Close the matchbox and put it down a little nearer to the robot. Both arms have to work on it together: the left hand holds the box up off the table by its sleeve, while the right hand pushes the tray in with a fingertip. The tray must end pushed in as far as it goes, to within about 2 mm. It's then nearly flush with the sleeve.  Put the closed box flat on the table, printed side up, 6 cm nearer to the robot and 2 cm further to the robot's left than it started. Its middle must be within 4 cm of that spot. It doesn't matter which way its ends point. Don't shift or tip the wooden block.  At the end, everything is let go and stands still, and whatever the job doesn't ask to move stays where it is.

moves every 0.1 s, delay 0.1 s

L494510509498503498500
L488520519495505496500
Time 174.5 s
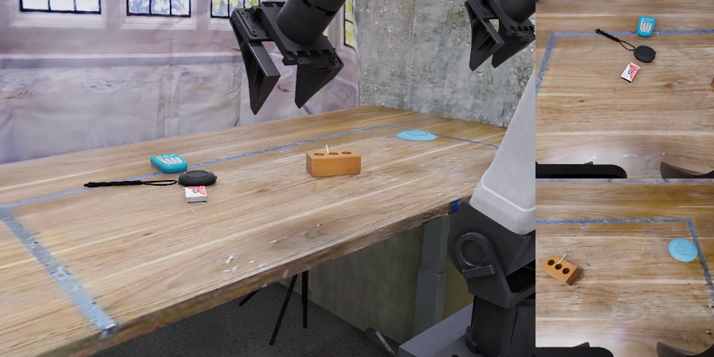C517 R601524511454569556578501563074 L504529432455571555578501562074

L487522521494506496500
L482528527494509496495
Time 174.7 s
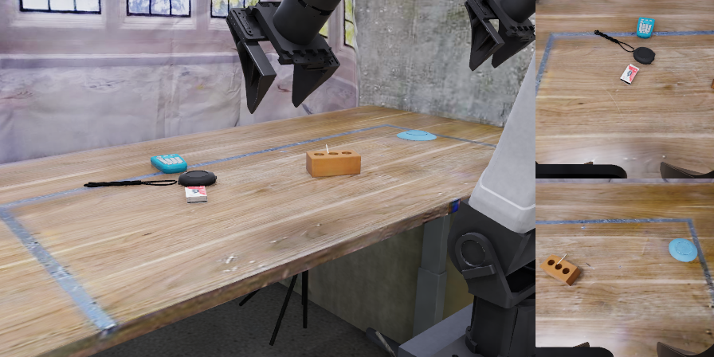C517 R601524511454569556578501563074 L503529434456571555579501562074

L481527529496511496495
L476524535497513497500
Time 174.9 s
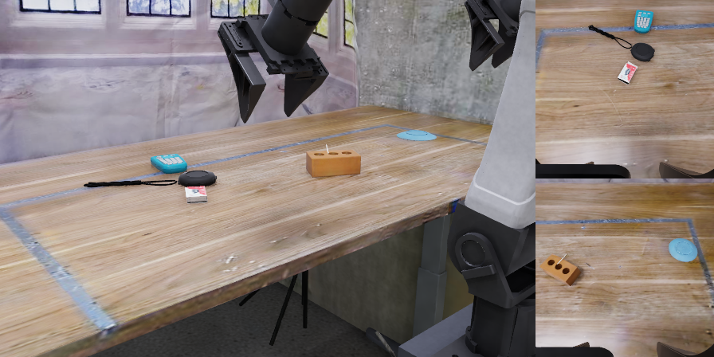C517 R601524511454569556578501563074 L500534438460574553581501559069

L482518527499511498500
L484521527499512498500
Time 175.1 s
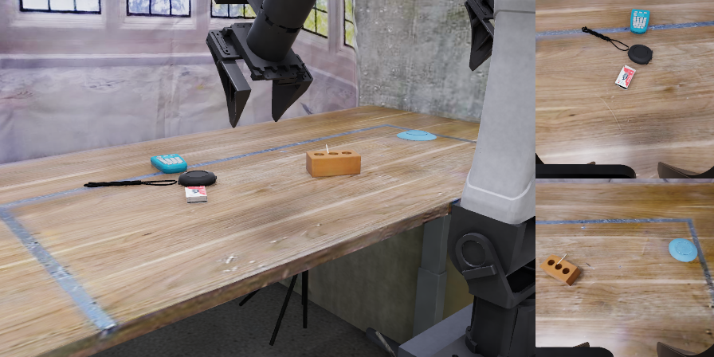C517 R601524511454569556578501563074 L495536443463575555583500555068

L484525526499513498500
L478530533498514498500
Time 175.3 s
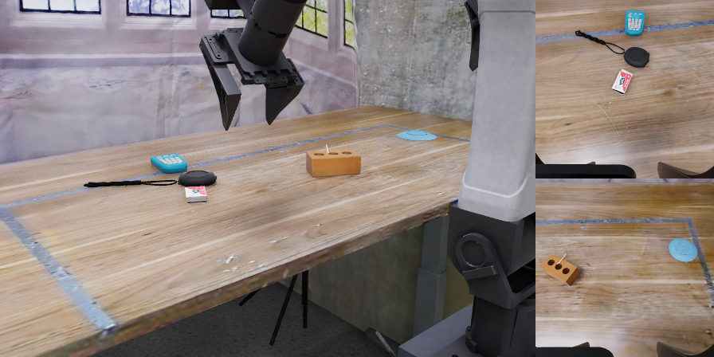C517 R601524511454569556578501563074 L493538446466575557586500551068

L483528525498511498500
L485531523498511498492
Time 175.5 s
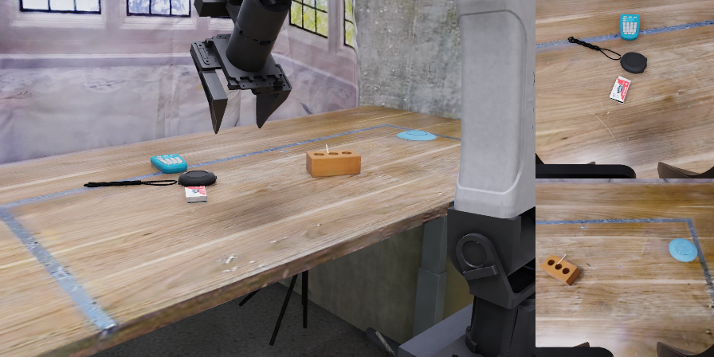C517 R601524511454569556578501563074 L489541451469575558588500547068

L484531523499512498492
L478535528500513498500
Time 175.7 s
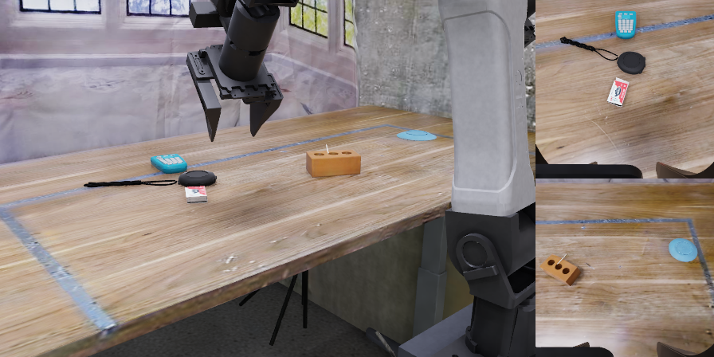C517 R601524511454569556578501563074 L488543453472576558590499544064

L483532521499510498505
L486536519499511498500
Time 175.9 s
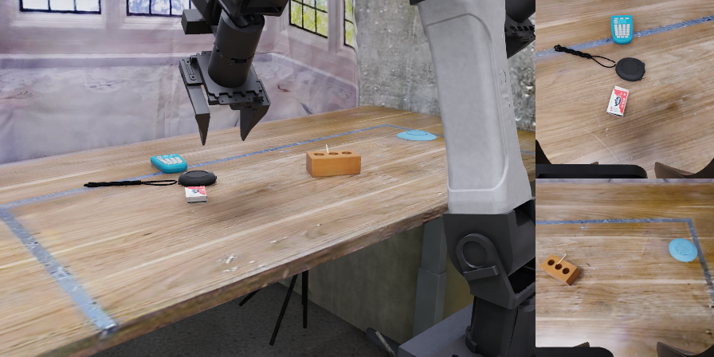C517 R601524511454569556578501563074 L483547458475575561592499539062

L487537520500512498500
L481541525501513498500
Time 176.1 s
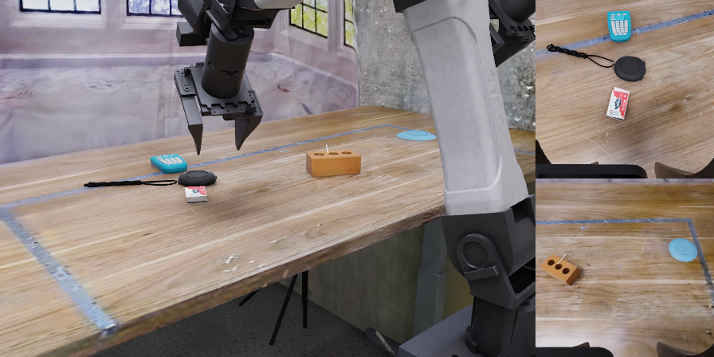C517 R601524511454569556578501563074 L482550459477576561593498537062

L485537518500510498500
L487540515499510497500
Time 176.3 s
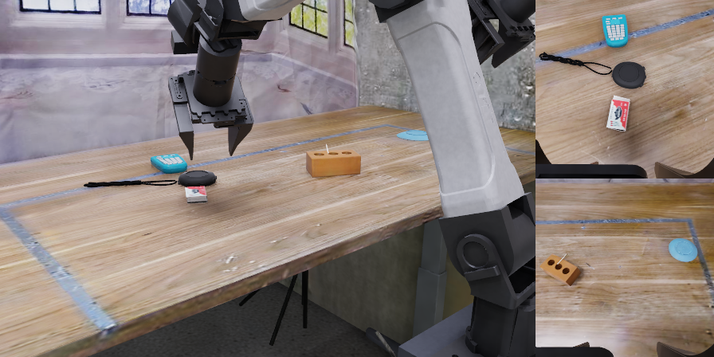C517 R601524511454569556578501563074 L478555464481575564595498531062

L490538514500510498500
L489535515501510498500
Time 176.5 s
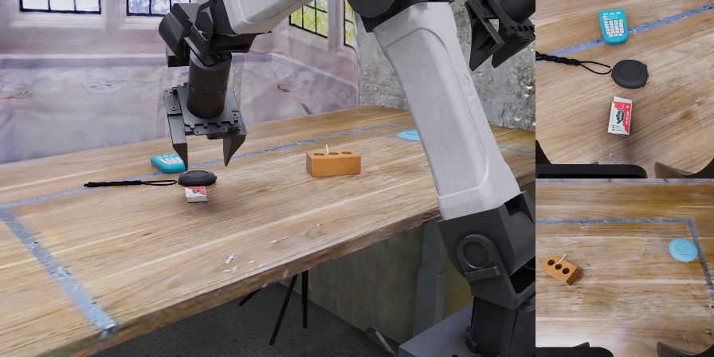C517 R601524511454569556578501563074 L476558465483575564596497528062

L491536511500509498500
L493535508499508497500
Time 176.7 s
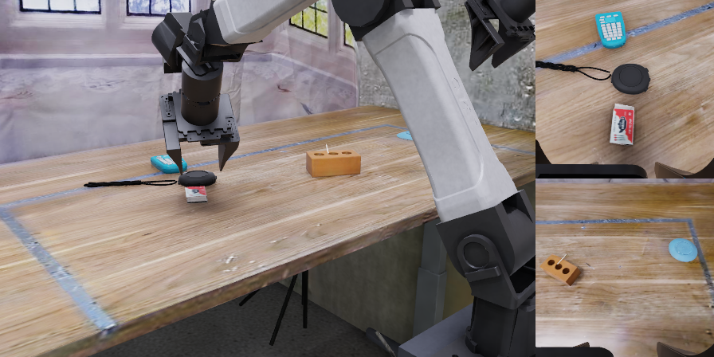C517 R601524511454569556578501563074 L473562468486574566597497524062

L496528506499506498500
L498510505501504500500
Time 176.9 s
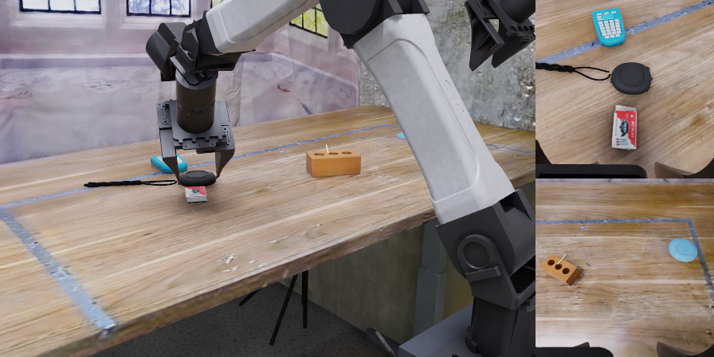C517 R601524511454569556578501563074 L472565469488574566598497521062

L499494503503503502500
L499493502502503501500
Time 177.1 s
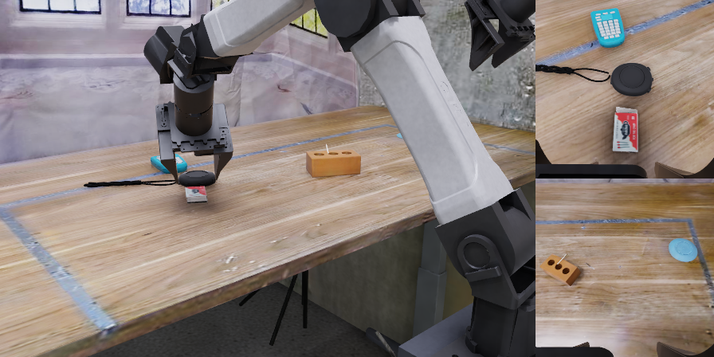C517 R601524511454569556578501563074 L472565470488573567598497520062

L500495501502503501500
L500495501
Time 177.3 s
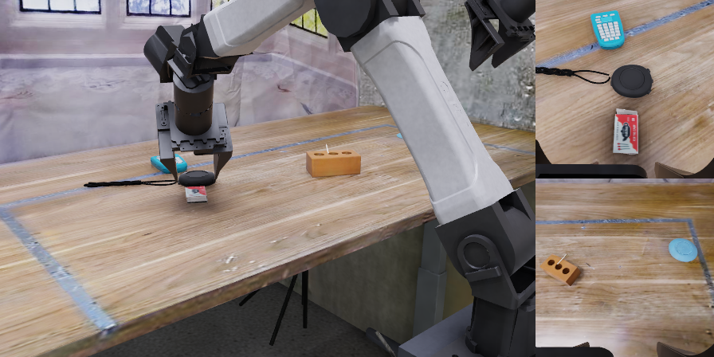C517 R601524511454569556578501563074 L471565470488573568598498519062

L501497500
L501497499
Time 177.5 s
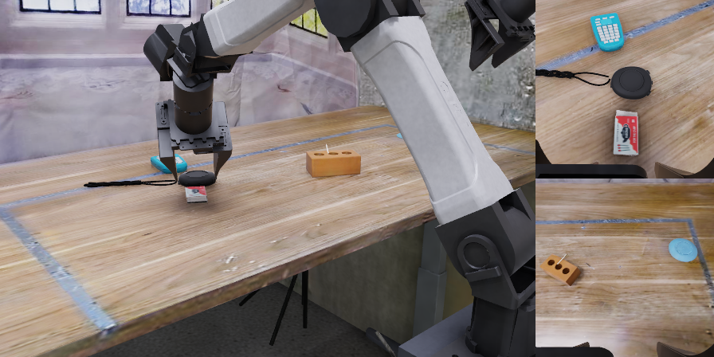C517 R601524511454569556578501563074 L471564470489573568598498519062

L501498499
L501498499
L501497499
L501498499
L501498499
L501498499
L501497499
L501497499
R494507502498498499500 L501511506499500499500
R488514505496496498500 L501525513496499498500
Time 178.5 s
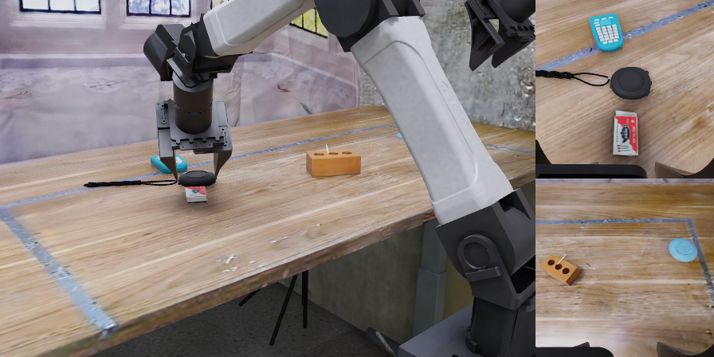C517 R601524511454569556578501563074 L471564470489572568598498518062

R486516506495496498500 L501529514496499498500
R476517506495491499495 L500538518495499497500
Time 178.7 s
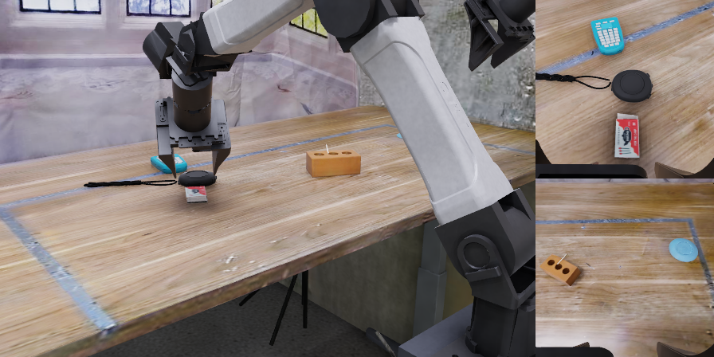C517 R600525511454569555577501563074 L470563472488571569598499518062

R468513504497487500495 L503547518494499496500
R460509503498484502490 L506553512493499495500
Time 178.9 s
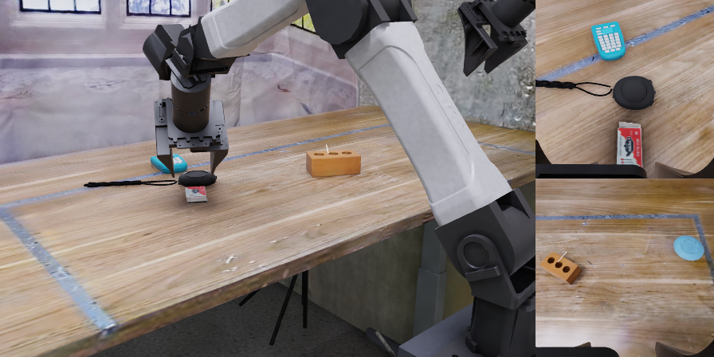C517 R598527512453571552576502565068 L469566475488571569598499518062

R457507503499483503494 L509556503492498495500
R457508502499483504490 L510549499493499494500
